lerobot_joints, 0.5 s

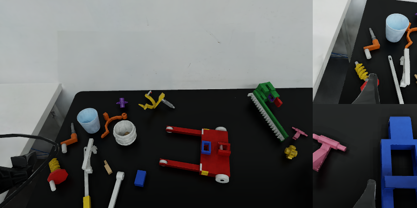R joints -45 113 -43 -46 -20 28, 323 -549 61, 58 -27 -77, -42 -91 0, 76. L joints 10 32 -32 0 42 -1, 200 324 290, 78 11 -61, 14 -99 0, 69. Camera 20 25 635, 68 3 -73, -1 -100 -4
{"right_j1.pos": -45.1, "right_j2.pos": 112.9, "right_j3.pos": -43.3, "right_j4.pos": -45.6, "right_j5.pos": -20.2, "right_j6.pos": 27.9, "right_grip.pos": 75, "left_j1.pos": 9.5, "left_j2.pos": 31.6, "left_j3.pos": -31.6, "left_j4.pos": -0.4, "left_j5.pos": 42.0, "left_j6.pos": -1.1, "left_grip.pos": 69}

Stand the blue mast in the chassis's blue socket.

{"right_j1.pos": -43.7, "right_j2.pos": 119.3, "right_j3.pos": -47.7, "right_j4.pos": -39.5, "right_j5.pos": -21.2, "right_j6.pos": 22.9, "right_grip.pos": 75, "left_j1.pos": 9.8, "left_j2.pos": 31.6, "left_j3.pos": -31.6, "left_j4.pos": -0.8, "left_j5.pos": 42.0, "left_j6.pos": -0.7, "left_grip.pos": 69}
